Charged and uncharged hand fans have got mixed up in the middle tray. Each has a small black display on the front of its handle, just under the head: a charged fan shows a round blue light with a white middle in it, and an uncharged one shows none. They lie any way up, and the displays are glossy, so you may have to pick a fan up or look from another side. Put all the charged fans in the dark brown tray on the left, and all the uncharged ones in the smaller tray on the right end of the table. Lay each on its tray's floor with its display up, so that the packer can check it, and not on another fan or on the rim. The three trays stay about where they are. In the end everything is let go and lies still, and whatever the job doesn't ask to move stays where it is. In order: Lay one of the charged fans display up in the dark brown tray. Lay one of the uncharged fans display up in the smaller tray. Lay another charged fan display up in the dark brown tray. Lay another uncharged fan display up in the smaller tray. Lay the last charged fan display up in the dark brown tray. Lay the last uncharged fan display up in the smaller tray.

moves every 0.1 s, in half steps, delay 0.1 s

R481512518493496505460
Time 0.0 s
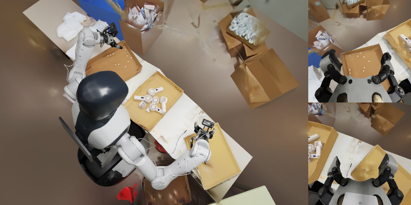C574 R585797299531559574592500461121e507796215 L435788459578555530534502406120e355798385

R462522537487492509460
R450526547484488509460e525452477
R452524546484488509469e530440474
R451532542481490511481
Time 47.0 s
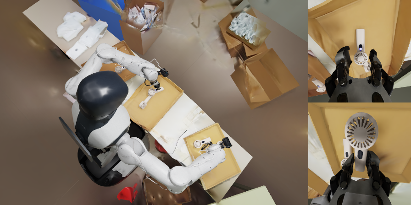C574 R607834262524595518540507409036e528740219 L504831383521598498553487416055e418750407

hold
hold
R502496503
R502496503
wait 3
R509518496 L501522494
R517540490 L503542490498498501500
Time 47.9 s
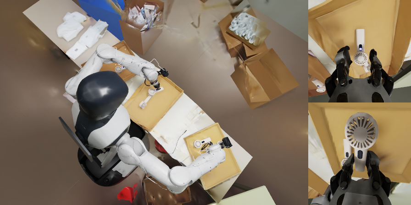C574 R607834262525595518540507409036e528740220 L504832383522598498553487416055e418750407

R513556484 L499558488
R507560485498502501490 L499558491
R501558492 L500554493
R498556494 L500550493
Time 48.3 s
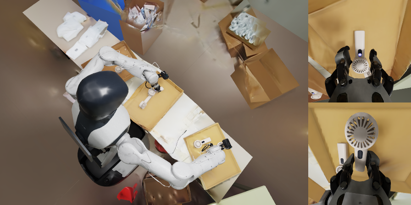C574 R610844261525595519540508408036e531743225 L505841381521598498553486416055e420756405

R498542497 L501538494
R498532497 L499530496
R499516498498500501521 L499516498500500500462
R499506498498500501521e499510496 L497508500498500501462
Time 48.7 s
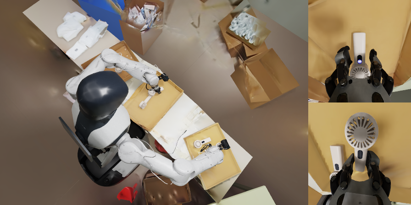C574 R610851260525595518539507408037e533745228 L506848380521598497553486417049e421759404

R499502498500500500516e497508492 L498504501500500500474
R498504494 L498504501500500500483
R497506492 L497504500500500500483
R497504495 L497502500500500500483
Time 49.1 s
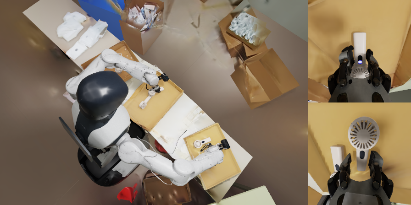C574 R610851261525595519539508408055e533746228 L506848380521598497553486416035e421760404

R497504495 L497502500
R497484492 L497480500
R497464492 L497458500
R499440496 L498428501
R496426498 L498410504
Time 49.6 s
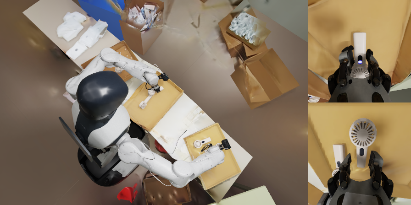C574 R610847260525595518539507408055e532745226 L505845380521598497553486416035e421758404

R487420509 L479404515
R476420522 L458404524
R484452519e480510465 L469442519
R496484508e493516483 L492478506e491480504
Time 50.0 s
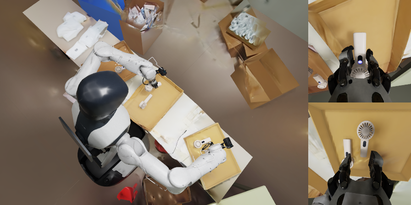C574 R607831262525595518539507408055e527741218 L500826383521598497553486417035e414747409

R496504498 Le503490498
R495506496
R498504497
R498504497
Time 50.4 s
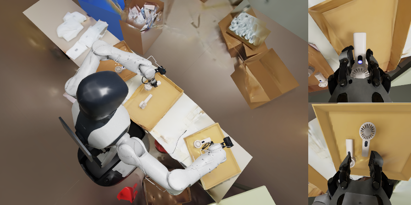C574 R607829263525595519540508408055e526743216 L499825384521598497553486417035e413745409

R498504497
R498504497
R498504497
R498504497
R498504497
R499502498
R499502498
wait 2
R478500518504490499494 L479500519503498500490
R456500538508480497494 L459502539
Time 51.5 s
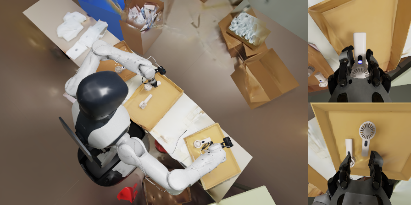C574 R606830263525595519541507409054e526744215 L498825384521598497553486416035e412745410

R444500552510476498500 L448504554506498498490
R445498554512476499500 L446504552506500498490
R444498552512476499500 L446504548506500498490
R445498551510476498500 L444504549506498498490
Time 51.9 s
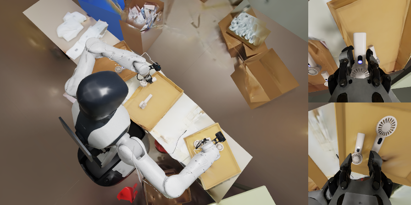C574 R595830272522593528555512417050e522751209 L489825393522597501553488416035e401743413

R445498554512476499500 L444504549505498497490
R446496552512476499500 L445504551505498497490
R445496551510476498500 L445504551506498498490
R445496551510476498500 L446504548
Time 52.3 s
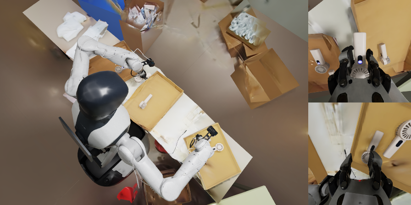C574 R584831282517591538569516429050e518760205 L478826403525597505554490416035e388742415

R447496550509468496500e494498495 L446504548506498498490
R446500545508462494500e502484499 L445504551506498498490
R442504543507462495500 L446504548506500498490
R442504543505462497500 L444504549
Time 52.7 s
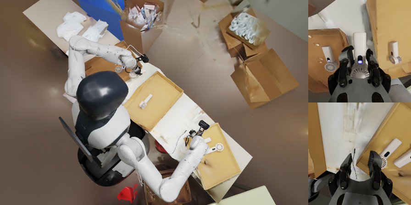C574 R573830292510588547584518449050e516761204 L467826413526596508554493416035e376742415

R448500544505462494500 L443506548503498498490
R448502541505462494500 L445504551506496498490
R452504536504460495500 L444504549506498498490
R457504533503460493500 L446504548505498497490e441514483
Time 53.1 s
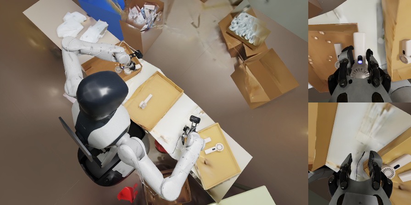C574 R564830300502585553594516471050e518758205 L458827421527595512554495416035e366742413

R462504529501462492500 L444506549504496499490e445516480
R459504529501462494500 L443506548504498499490
R459504529501462494500 L444506549505498497490
R461504528501462492500 L443506550506496498490
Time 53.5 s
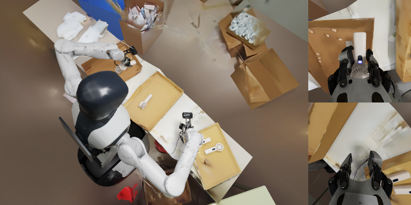C574 R554830308489584554599511503050e523750211 L446827432530594516554497416035e354744409

R461504528501460492500 L441508549
R460502530503460493500 L441508549504498499490
R462502529503462493500e521490537 L442506553506496498490
R462502529503462493500e520494535 L441506552506496498490
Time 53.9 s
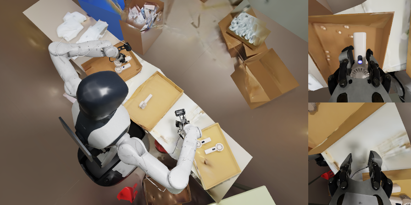C574 R546830314479583551595505531050e528743218 L435828442531593519554499416035e345745405

R461502532503462493500 L441506552
R461502532503462493500 L440508550504498499490
R461502532503460493500 L463506531
R463502531503460493500 L483506510
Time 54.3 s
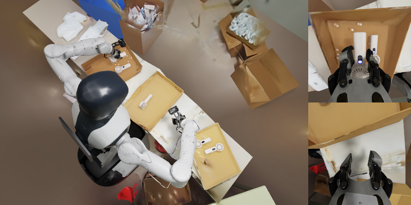C574 R538830321470583546582499556050e532741226 L425829451533592523555501416035e340745401

R463502531503462493500 L496504501
R460502530503462493500 L497504502
R460502530503462493500 L497504502
R461500532503462493500
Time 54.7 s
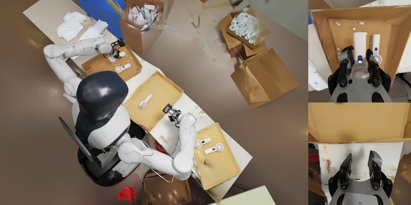C574 R530831327462584538563493577050e535739236 L424829452533592523555501417035e339746400

R461500532503460493500
R460502533503460493500
R461502532503462493500
R461500532503462493500e500476569
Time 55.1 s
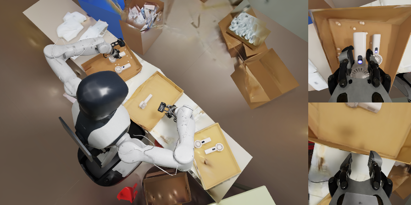C574 R522831334457586529538488592050e537738247 L424829452532592523555501417035e339746400

R461500532503462493500e496468574
R465502530503462490500
R465502530504462492500
R461500532503462493500
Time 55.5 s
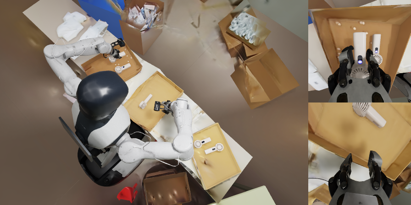C574 R514831340455587519510484598050e536734260 L424829452532592523555501417035e339746400

R463500534503462493500e479470581
R461500535503460493500e471464584
R469502529502460489500
R466502531503462490500
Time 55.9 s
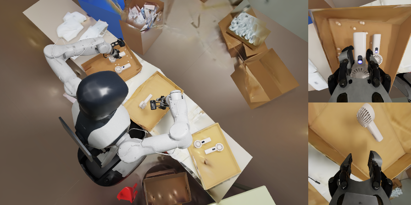C574 R506831346456589508481482597050e533731275 L424829452532592523555501417035e339746400

R463500534504462492500
R461500535504462492500e462482568
R461502532503462493500e458482569
R466502529501462492500
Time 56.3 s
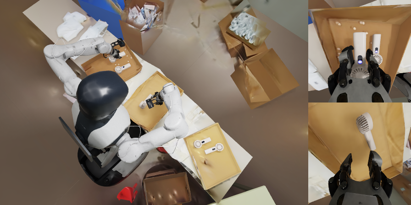C574 R499831352459591500458480589050e528729286 L424829452532592523555502417035e339746400

R482502520501478494500
R481500518502480496500
R478500521504476495500
R475500520502476496500
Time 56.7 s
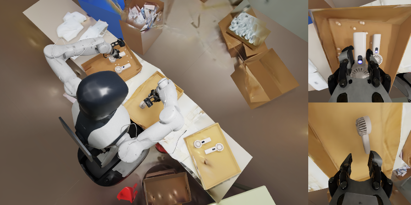C574 R493831357464593493438482576050e521727295 L424829452532592523555502417035e339746400

R486500512500488497500
R489500512500490497500
R488500511500488497500
R486500512502488499500
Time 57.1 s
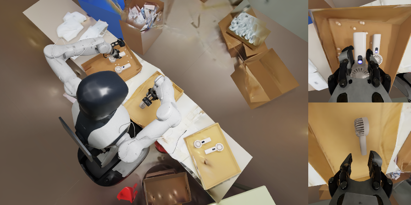C574 R490832359467594490429483569050e518727300 L424829452532592523555502417035e339746400

R488500511502488499500
R488500511500488497500
R485500510500490497500
R490500510502492499500
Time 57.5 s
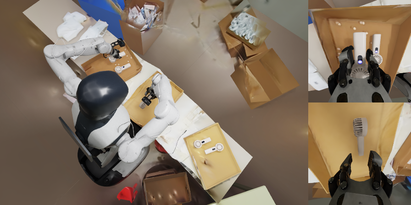C574 R488832361469594488424483563050e515727303 L424829452532592523555502417035e339746400

R493500505
hold
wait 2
R499524498 L493524505498500501490
R499550496501500502500 L485546510
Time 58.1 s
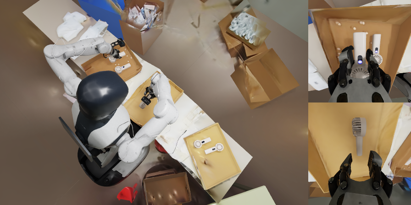C574 R487832362470595488422483560050e514728304 L424830452532592523555501417035e340746401

R497562495501500504500 L481562508495498503490
R493562497 L485564506495498503490
R493560500 L492562503
R490558500 L493560500
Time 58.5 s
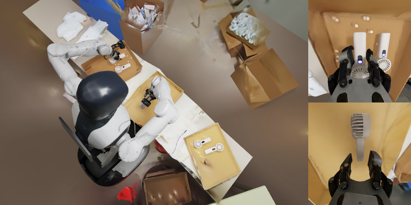C574 R486844362468594489422481560050e515735306 L422841454531592522555501417035e343746403

R493544500 L495548496
R494532499 L495536496
R498518501498502501461 L499518498498500501522
R500508500498500501461 L499506498498500501522
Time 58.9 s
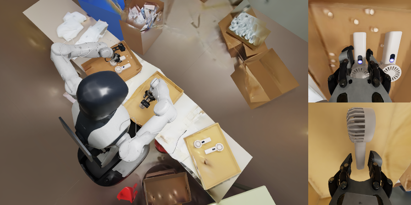C574 R484851362468594488423481560043e514741308 L421850454531593521555501417036e346748405

R502502499500500500475 L500500500497498500517
R502500499500500500482
R502500499500500500482
R502500499500500500482
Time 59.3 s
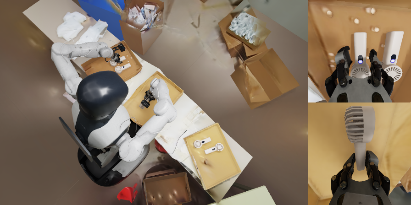C574 R484852362467594488423481560030e514742309 L421850454531593521556500417055e347748405

hold
R502478499 L502480499
R502456499 L502460499
R504426502 L506436501
R504410502 L506424501
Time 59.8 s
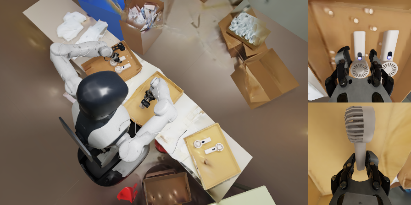C574 R485846362468594487422481560030e515738307 L420846453530593519556499417055e345747404

R521402502e513446466 L516418491
R539402500e517450461 L524416478
R531442503 L520448483
R511480505 L510480498
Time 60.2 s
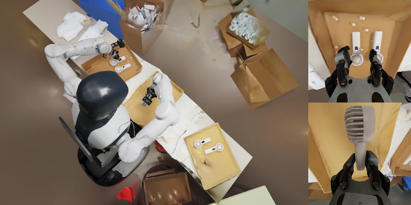C574 R489829361467594488422481560030e517728302 L423831451530593520556499417055e340746401

hold
hold
R518496480502518496490
R536494460504534492490
R545490449503538493490
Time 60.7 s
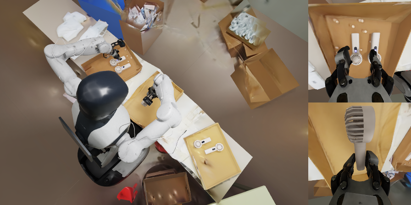C574 R492828359469595492427482566030e519726297 L424830450531593520556499417055e340746401

R543490450503538493490
R543490450505538494490
R542492448505538494490
R542492448503540493490e510472431
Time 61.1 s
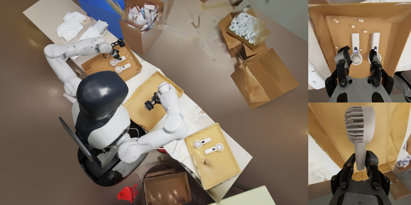C574 R502826350475597503447483583030e527722281 L424830450531593520556499417055e340746401

R540492450503540493490e501466438
R547492449504538492490
R545492449504538492490
R545494449504540492490e497476436
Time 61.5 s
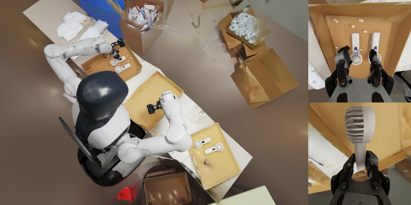C574 R511825340483598513472483594030e529718267 L424830450531593520556499417055e340746401

R542494448504538492490e491474443
R546496448504538492490
R545496449505540494490
R543496450505540494490
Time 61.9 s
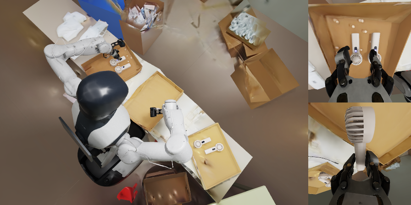C574 R521824330494598520498480598030e528714255 L424830450531593520556499417055e340746401

R543496450503540493490
R543498450503540493490
R544498452504538492490
R543500450505538494490
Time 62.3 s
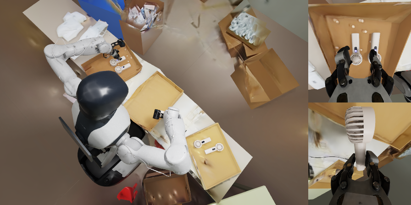C574 R531824320506597522525477594030e527714243 L424830450531593520556499417055e340746401

R543500450505540494490
R543500450505540494490
R541498451504540492490
R541498451504540492490e491524445
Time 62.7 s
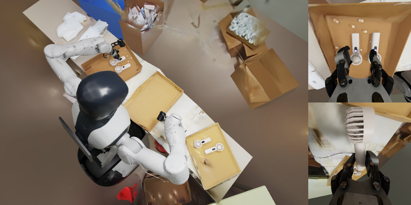C574 R540824310518596523548471583030e525716232 L424830450531593520556499417055e340746401

R541500451505538494490e491530445
R541502451507540495490
R543500450505540494490
R541500451504538492490
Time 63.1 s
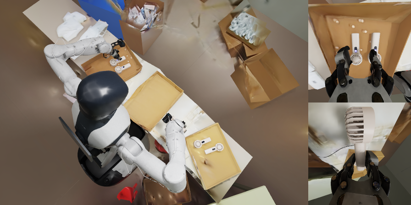C574 R550824300530593519568465565030e523720223 L424830450531593520556499417055e340746401

R540500450504538492490
R540500450505540494490
R543500450505540494490
R546500451504540492490
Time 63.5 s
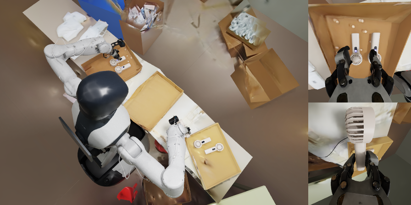C574 R559823289540591512580459543030e521722218 L424830450531593520556499417055e340746401

R545502449504540492490
R543502450505540494490
R545500449505540494490
R545500449504538492490
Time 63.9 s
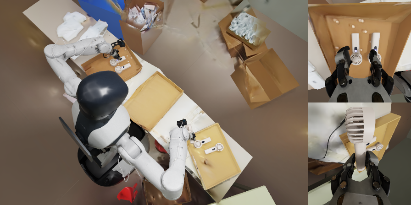C574 R567823280547588504586453520030e520724216 L424830450531593520556499417055e340746401

R544502447504538492490
R544502447504538492490
R545502449503538490490
R546502448502534489490
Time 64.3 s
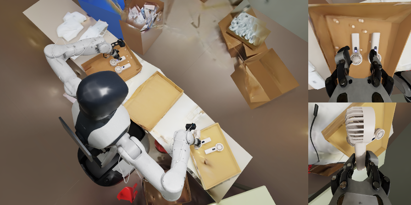C574 R577823270553585493585447495030e520726214 L424830450531593520556499417055e340746401

R545502446502528489490
R547502442501528487490
R548502444501528487490
R543502450501524487490
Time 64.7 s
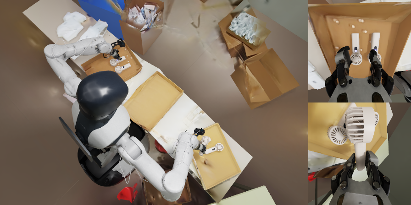C574 R588823257558579480575439474030e520729213 L424830450531593520556499417055e340746401

R539502455499520488490
R536502457499520488490
R537502459499520488490
R543502453498516487490
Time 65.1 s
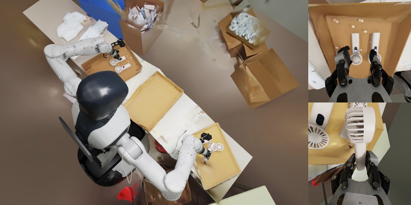C574 R596823248561574471564433463030e522732213 L424830450531593520556499417055e340746401

R548504447497516485490e509510509
R548504444496516483490e511512509
R548506444495516482490
R548506444495514482490
